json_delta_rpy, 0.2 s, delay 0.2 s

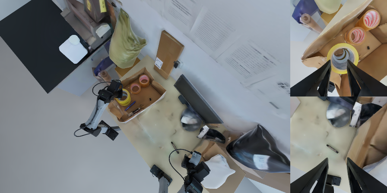R 267 -316 269, 41 9 -91, 26 -97 2, 45. L 328 382 253, 30 14 -94, 54 -84 5, 40. Camera 265 62 1235, 16 13 -98, 61 -79 0

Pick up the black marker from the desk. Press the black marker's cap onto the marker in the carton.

{"right": {"position": {"x": -1.4, "y": 5.7, "z": -11.8}, "rotation": {"roll": -0.6, "pitch": 0.1, "yaw": 4.0}, "grip": 0.45}, "left": {"position": {"x": 17.1, "y": -22.6, "z": 5.4}, "rotation": {"roll": -1.4, "pitch": -1.2, "yaw": -1.3}, "grip": 0.42}}
